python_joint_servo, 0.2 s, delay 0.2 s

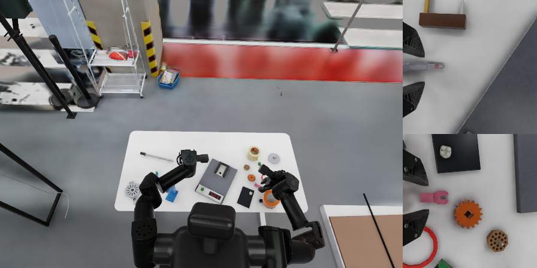R joints -12 -47 16 -99 16 44 71, 431 -358 19, 17 28 -95, 86 -51 0, 39. L joints -58 15 -72 -69 -31 58 -82, 512 123 17, -1 6 -100, -99 -14 0, 40. Camera -109 45 1399, 56 -1 -83, 2 -100 2
right.servo_j([-0.212, -0.827, 0.271, -1.727, 0.279, 0.775, 1.238])
right.gripper.move(0.039)
left.servo_j([-1.015, 0.256, -1.263, -1.196, -0.539, 1.017, -1.428])
left.gripper.move(0.040)

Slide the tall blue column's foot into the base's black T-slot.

right.servo_j([-0.225, -0.911, 0.273, -1.894, 0.296, 0.853, 1.335])
right.gripper.move(0.042)
left.servo_j([-0.985, 0.379, -1.232, -1.566, -0.592, 1.209, -1.488])
left.gripper.move(0.045)
